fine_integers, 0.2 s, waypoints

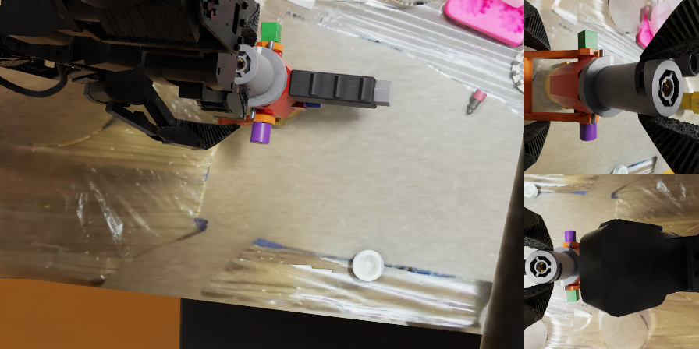R 305 -1 157, 2 1 -100, 99 -12 1, 38. L 309 34 30, -7 -69 -72, -100 10 0, 78. Camera 146 -210 901, 8 25 -96, 2 -97 -25
30466,-50,15652,23421,20841,237,3771,30900,3359,2982,16694,-18411,6800,7773

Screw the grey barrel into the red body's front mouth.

30470,34,15530,25722,18090,258,0,30878,3391,2952,16717,-18408,6802,3652
